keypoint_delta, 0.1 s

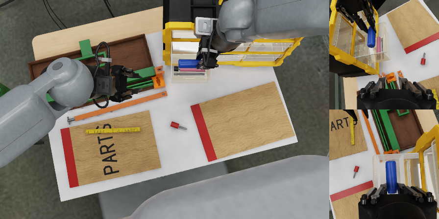R 95 981 345, -21 98 0, 1 0 100, 24. L -69 963 282, 48 84 26, -6 32 -94, 31. Camera 1197, 0 98 21, 100 0 0

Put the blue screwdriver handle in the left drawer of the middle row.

R500520501499499526499499478 L481518491497500497496506490
